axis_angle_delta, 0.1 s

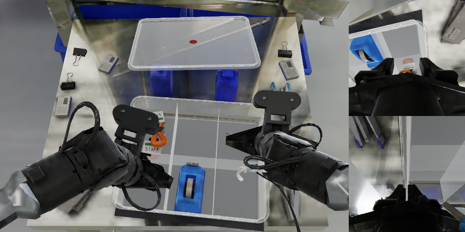R 316 -153 66, 56 -4 -83, 8 100 0, 3. L 224 96 99, 27 -5 -96, 28 96 3, 49. Camera 7 -14 705, 49 6 -87, 4 -100 -5

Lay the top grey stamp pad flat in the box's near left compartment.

right rotation: 0.31 -0.84 0.45 0.1; gripper: 0.0
left position: 0.3 7.2 -0.3; rotation: 0.02 0.31 -0.95 12.7; gripper: 6.2
